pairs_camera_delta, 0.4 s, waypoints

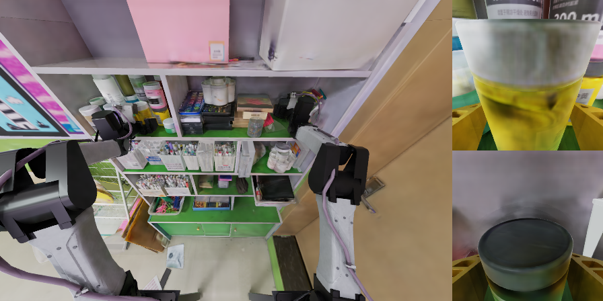R 319 -240 691, 3 -66 75, 100 3 -1, 72. L -389 -153 611, 14 -63 77, 99 9 -11, 83. Camera 610, 1 -74 -67

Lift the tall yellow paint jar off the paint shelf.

R: position x=-1 y=+5 z=+6 rotation rx=-0.9 ry=+0.5 rz=+0.3 grip=-13 | L: grip=-3
